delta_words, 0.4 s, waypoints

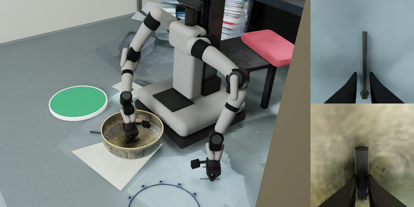R -133 1263 1486, 0 100 1, 32 1 -95, 15. L 281 1286 1226, 1 100 0, 7 0 100, 17. Camera 1300, 0 56 83, 100 0 0

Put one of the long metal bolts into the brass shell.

R near 1 tipaway 0 open 12 L left 2 up 5 tipaway 0 close 17
